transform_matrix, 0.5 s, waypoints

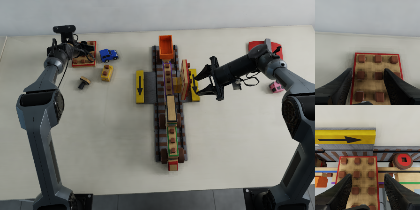R 396 -126 102, 0 72 -69, -100 0 0, 57. L 634 352 38, 70 3 -72, 4 -100 1, 57. Camera -25 34 827, 43 -1 -90, -3 -100 0
right matrix: 0.005 -1.000 0.002 0.396 -0.695 -0.002 0.719 -0.126 -0.719 -0.005 -0.695 0.102; gripper: 0.057
left matrix: 0.715 0.044 0.698 0.634 0.036 -0.999 0.026 0.352 0.699 0.007 -0.715 0.038; gripper: 0.057

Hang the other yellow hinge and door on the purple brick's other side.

right matrix: 0.005 -1.000 0.000 0.396 -0.694 -0.003 0.720 -0.126 -0.720 -0.003 -0.694 0.102; gripper: 0.058
left matrix: 0.707 0.036 0.706 0.641 0.024 -0.999 0.027 0.349 0.707 -0.002 -0.707 0.033; gripper: 0.058
